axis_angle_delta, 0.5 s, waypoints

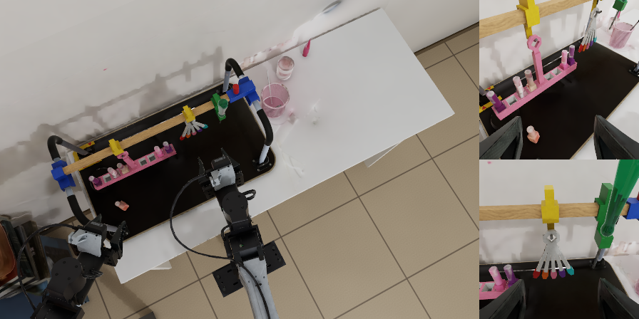R 288 -285 260, 98 -7 -17, -7 -100 0, 60. L 250 8 267, 67 -61 -41, -67 -74 1, 60. Camera 15 -224 1249, 23 -12 -97, -45 -89 0

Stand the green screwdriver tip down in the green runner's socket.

right position: -0.3 -0.1 0.3; rotation: -0.39 -0.56 -0.73 1.3; gripper: 6.0
left position: -0.2 0.3 -0.4; rotation: 0.85 0.34 -0.41 0.7; gripper: 6.0
